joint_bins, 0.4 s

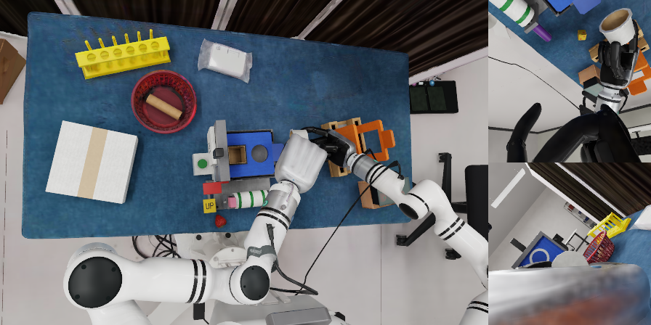R joints 41 -78 41 -82 79 19 -64, 469 -112 157, 31 94 12, 60 -9 -79, 44, tips -12 93 124, -29 129 147, -26 72 85, -38 80 64, -56 81 57. L joints -70 -78 -51 -124 -15 64 79, 379 -50 290, -25 -63 -74, 86 -49 12, 71, tips 29 84 125, 48 147 139, 41 79 83, 54 82 67, 68 86 54. Camera 348 258 949, 6 -25 -97, 0 -97 25

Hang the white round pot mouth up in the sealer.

81 105 166 128 231 141 21 59 128 128 128 128 128 128 128 128 128 128 128 128 128 128 128 128 128 128 128 128 128 128 202 128 128 128 128 128 128 128 128 128 128 128 128 128 128 128
